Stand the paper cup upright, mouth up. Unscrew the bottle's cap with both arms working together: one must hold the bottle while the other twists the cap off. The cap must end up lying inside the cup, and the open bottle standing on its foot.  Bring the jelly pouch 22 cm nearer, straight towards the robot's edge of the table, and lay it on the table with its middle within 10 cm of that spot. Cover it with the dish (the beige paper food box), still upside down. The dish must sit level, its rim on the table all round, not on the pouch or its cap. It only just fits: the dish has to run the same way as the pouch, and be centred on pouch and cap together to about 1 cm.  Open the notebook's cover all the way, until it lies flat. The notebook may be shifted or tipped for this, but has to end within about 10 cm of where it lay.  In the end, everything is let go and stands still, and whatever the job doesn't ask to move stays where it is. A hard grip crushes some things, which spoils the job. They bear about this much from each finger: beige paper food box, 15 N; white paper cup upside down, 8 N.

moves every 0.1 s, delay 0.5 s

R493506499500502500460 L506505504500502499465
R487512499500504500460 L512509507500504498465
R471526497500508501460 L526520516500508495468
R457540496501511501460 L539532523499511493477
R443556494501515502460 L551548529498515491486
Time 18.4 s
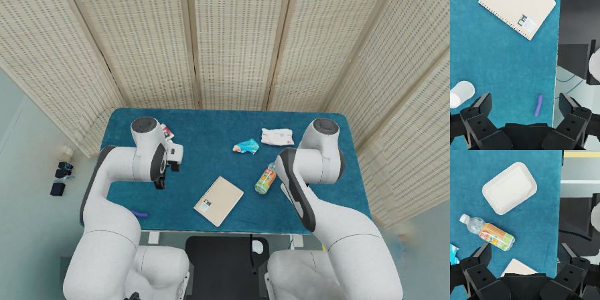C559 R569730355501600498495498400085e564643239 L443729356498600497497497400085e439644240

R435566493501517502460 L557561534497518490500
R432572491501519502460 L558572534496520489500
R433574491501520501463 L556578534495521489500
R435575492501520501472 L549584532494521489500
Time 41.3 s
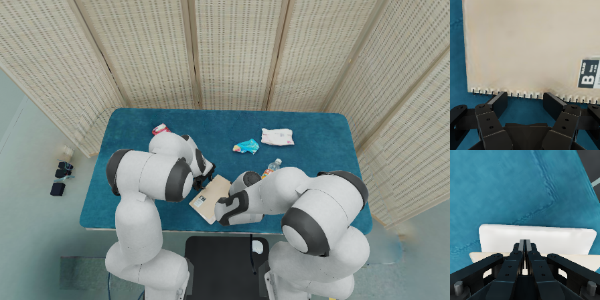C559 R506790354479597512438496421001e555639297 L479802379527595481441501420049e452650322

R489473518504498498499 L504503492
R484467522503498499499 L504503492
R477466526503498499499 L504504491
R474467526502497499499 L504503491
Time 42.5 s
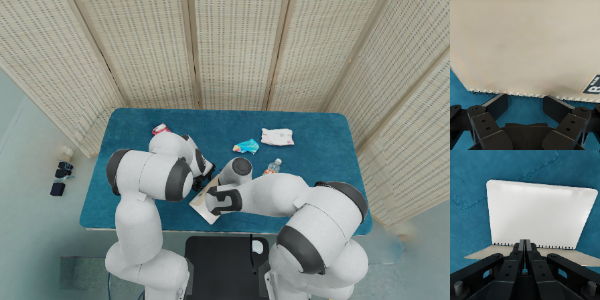C559 R493776366478596517440500420001e551638289 L478802380527595482441501420049e451650322

R483502513497500498499 L445439532497499500500
R482504512496500499499 L451446528497499501500
R482506510496500498499 L464458518496500501500
R484506510497500498499 L475468510496501501500
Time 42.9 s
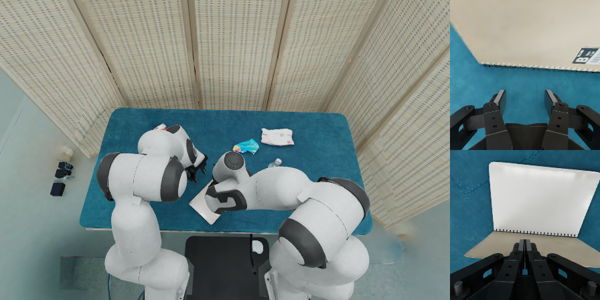C559 R487773370479596518440501420001e554638294 L466791390527594482439502420049e447647319

R490505506497500497499 L486478502496502501500
R496503503498500497499 L492485497496502501500
R502502500498500497499 L495489494496501501500
R505501499499500496499 L495490493496501501500
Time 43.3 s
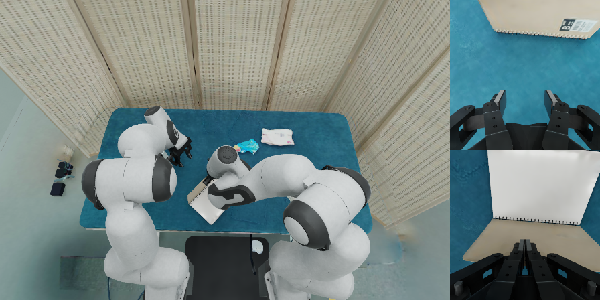C559 R481772375478596517440500420001e557640302 L450776401528595483441503419049e442645317

R506501499499500496499 L495490493496501501500
R506500499500500496499 L495490493496501501500
R506500499500500496499 L495490494496501501500
R506500498500500496499 L495490494497501501500
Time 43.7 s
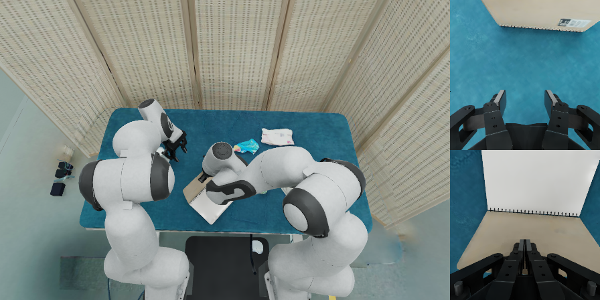C559 R477773377477596515440498420001e558642307 L448773404528594483441503419049e441645317

R506500498500500496499 L495490494497501501500
R506500498500500496499 L495490494497501501500
R507500498500500496499 L495490494497501501500
R507500499500499496499 L495490494497501501500
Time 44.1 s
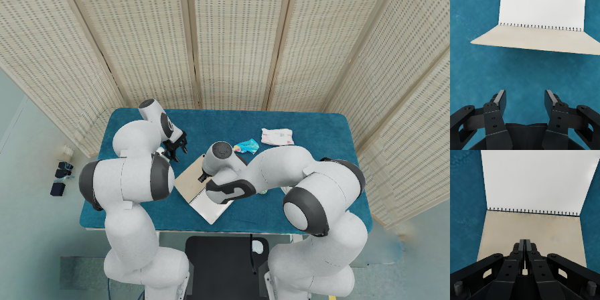C559 R477774378477596515440498420001e558643308 L448773403528594482441502419049e441645317

R507500499500499496499 L495490495497501501500
R507500499500499496499 L497491496
R507500499500499496499 L499493497
R507500499500499496499 L501495497
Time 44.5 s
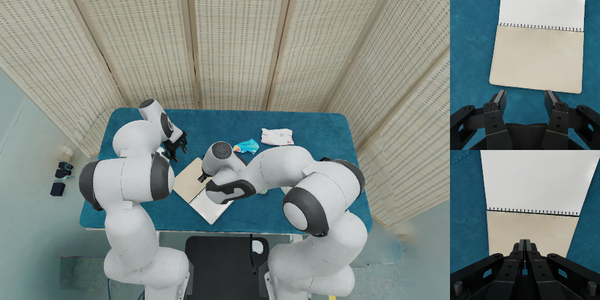C559 R477774377477596515439498421001e557643308 L448773403528594482441502419049e441645317

R506499499500500497499 L501496497
R504499499 L501496497
R503498499 L501496497
R503498499 L501496498
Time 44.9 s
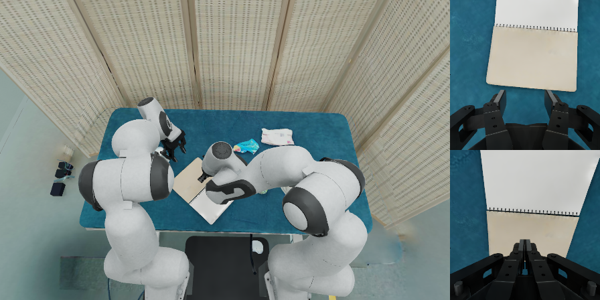C559 R477774377477596515440498420001e557643308 L447772403527594480440500420049e441645317

R503498499 L501497498
R503498500 L501499498
R503498500 L501500498
R503498500 L501500498
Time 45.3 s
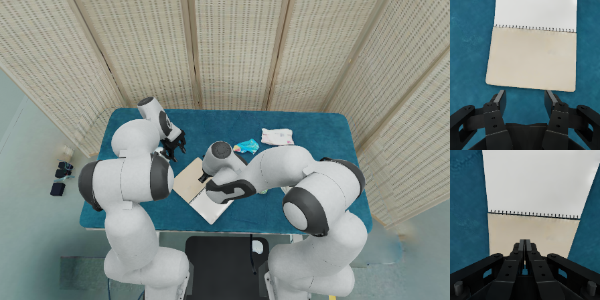C559 R478774377479597514440499420001e557643308 L447771402527594479440500420049e441645317

R503498500 L501500498
R504489499 L496501505501500501536
R505480497 L492501512501501502536
R509463496500499499499 L482502529503502504533
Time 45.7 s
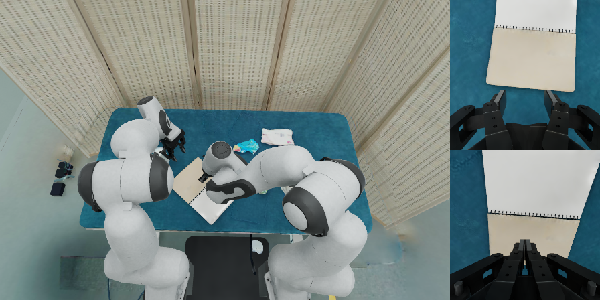C559 R478774377479597514440499420001e557642307 L447771402527594479440500420049e440645316

R511466496 L484503528503502504524
R518460497502497497499 L478506540504503505515
R518469497502496497499 L484509531502502504506
R541475501502488497499 L475513547504503505500
R562481507501480496499 L466516561505505507500
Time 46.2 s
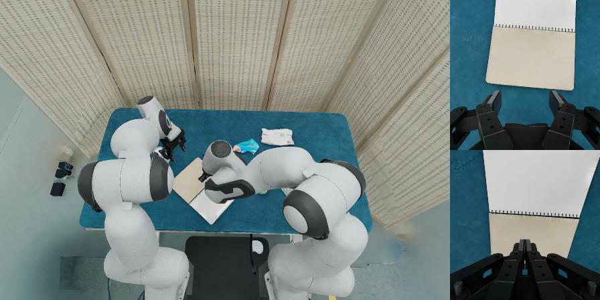C559 R478770377478597513439497421001e556641302 L445770404525595480439500421070e440645317

R582489513500473497499 L457520575507506509500
R593496516499469499499 L451524584509507509500
R593502515498467501499 L451533586509508509500
R590507513497466502499 L451540587510508509500
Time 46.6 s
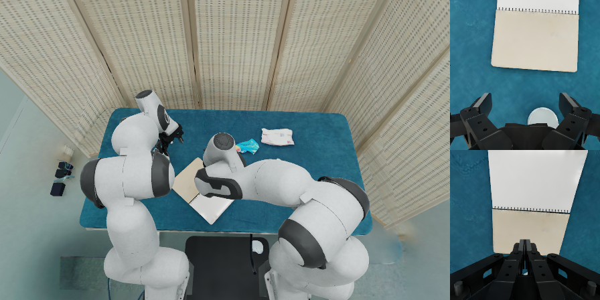C559 R481760376479597512441497419001e552637288 L440769412520596483438499422085e440648321

R586508512496466503499 L458548576509508509500
R584509512496465504499 L465552566509508508500
R584509515496465505499 L475547551508507506500
R583508519496465506499 L482539539507505504500
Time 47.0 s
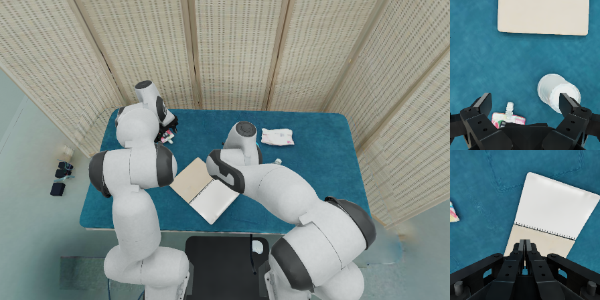C559 R507755381480598505465498406001e550636280 L428771431511599489434499425085e440657332

R583509522496465508499 L488525528505504502500
R583509523496465509499 L491514521504503501500
R583510524496465510499 L492507516504503500500
R583510525496465511499 L493505513503502500500
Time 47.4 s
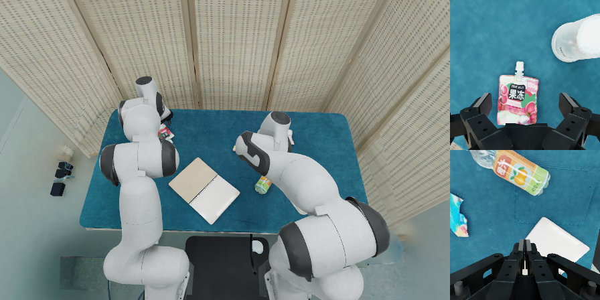C559 R535756384480598495497494400001e556636283 L418782448501600495430498428085e438669343

R582511526496465512499 L493506511503502500500
R582511526496465513499 L494508509503502500500
R581511527496466513499 L494508508502502499500
R579512527496468514499 L495509508
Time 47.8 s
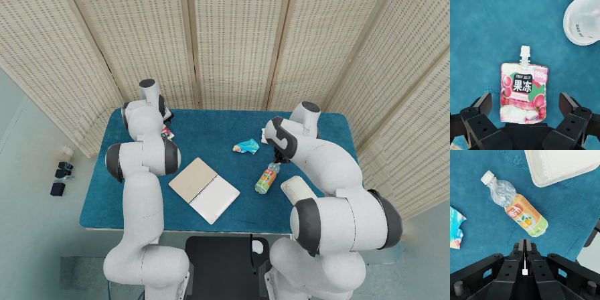C559 R563756388479597485530491405001e565637292 L417787452499600497429498430085e438675347

R569512526497472514499 L495509508
R559512524498475513499 L495509508
R542511520499481511499 L495509508
R529510516499485509499 L495508508
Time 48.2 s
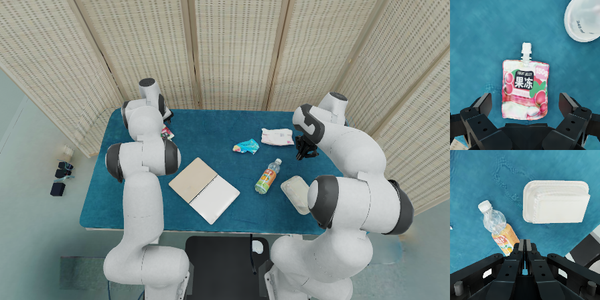C559 R586756391479595475556491418001e576641302 L417787453499600498429498430085e438675347

R514509512499490507499 L496508508
R506508508500493506499 L498506507
R501508506500495505499 L501504507
R500507504500496505499 L502503506
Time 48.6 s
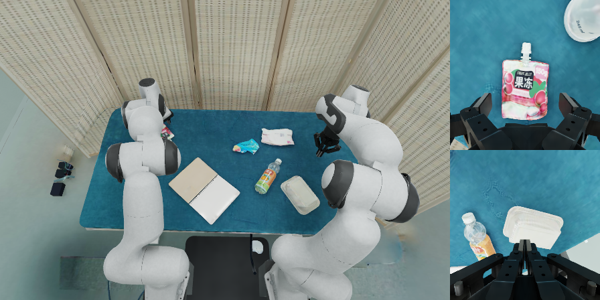C559 R610756396478591466577495437001e588649313 L416787453499600498429498430085e438675347

R499507503500496504499 L502502506
R499508503501496504499 L502502505
R499508502501496504499 L502502505
R499509502501496504499 L502503505
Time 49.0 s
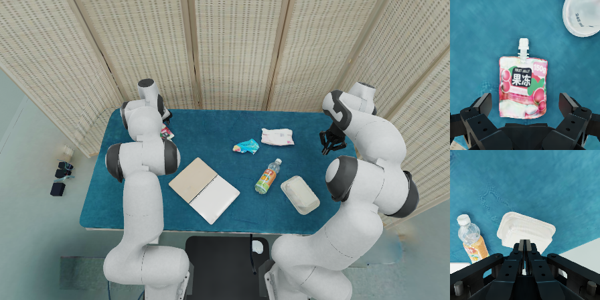C559 R614757398477590464581497441001e592652317 L415788453499600498428497431085e437676348

R499509502501496504499 L502503505
R499509502501497504499 L502503505
R499509502501497504499 L502503505
R499509502501497504499 L502502505
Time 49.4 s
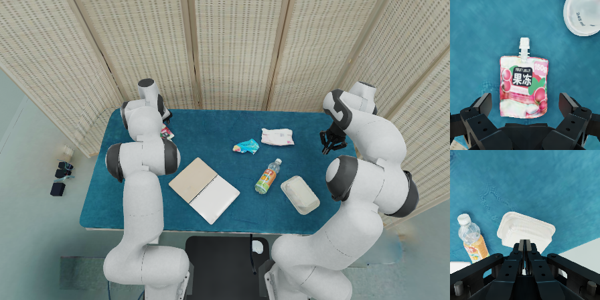C559 R614757398477590464581497441001e592653317 L415788454499600498428498431085e437677348

R499509502501497504499 L501502504
R499509502501497504499 L501502503
R499509502501497504499 L500501502
R499508502501497503499 L501501502
R499506503501498503499 L501500502
R500503503 L501500502
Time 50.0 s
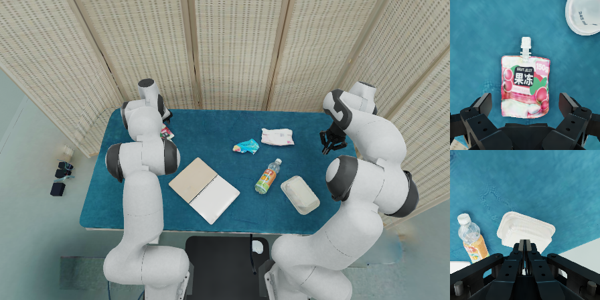C559 R614757398477590464581497441001e592653317 L415788454499600499428498431085e437677348

R500500504 L501501502
R500499503 L501501502
R499499503 L501501502
R499499502 L501501502
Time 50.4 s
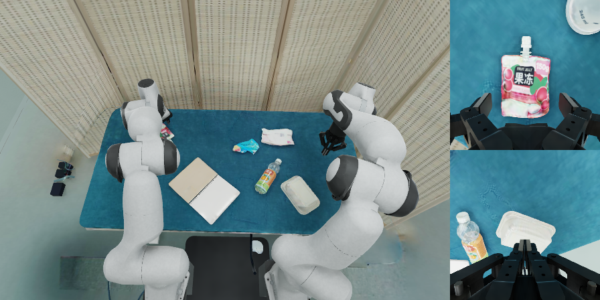C559 R613759398476590463583499444001e593653318 L415789454499600499428498431085e437677348

R499500502
hold
hold
hold
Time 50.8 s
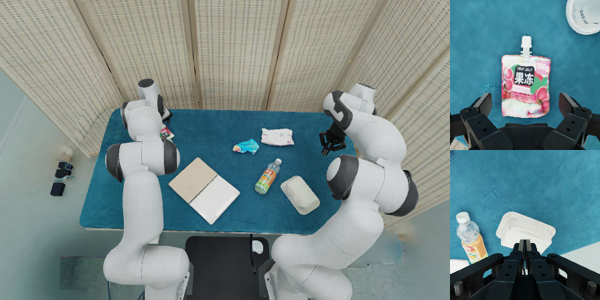C559 R614759398476590463583499444001e593654318 L415789454499600499428499431085e437677348

hold
hold
hold
hold
hold
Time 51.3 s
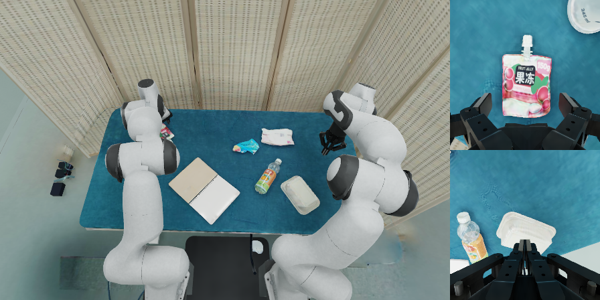C559 R614759399476590463583499444001e593654318 L415789455500600499428499431085e437677348

L501508499
L503515498500501500500
L503523498
L503528498
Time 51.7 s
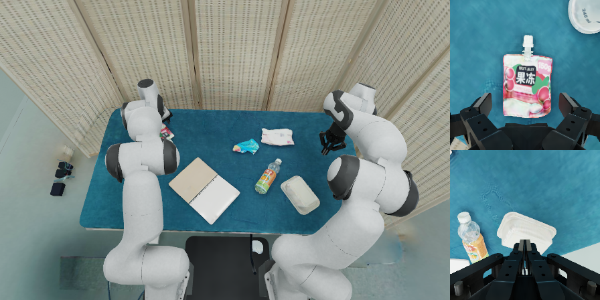C559 R614759399475590463583500444001e593654318 L415789455500600500428500431085e437677348

L501527498
L500523499
L499517500
L499511501
L500508502
L500508502
